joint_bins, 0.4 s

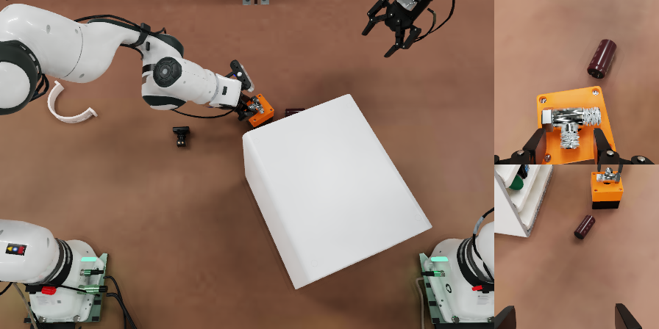R joints 4 26 4 -96 30 103 -127, 576 -323 207, -32 48 -82, 84 55 0, 89. L joints -7 38 -31 -119 69 182 -32, 460 30 86, 24 -52 -82, -91 -42 0, 47. Camera -112 18 1019, 38 2 -93, 0 -100 -2

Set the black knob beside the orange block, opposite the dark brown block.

128 128 128 128 128 128 128 255 165 110 95 103 113 122 145 131
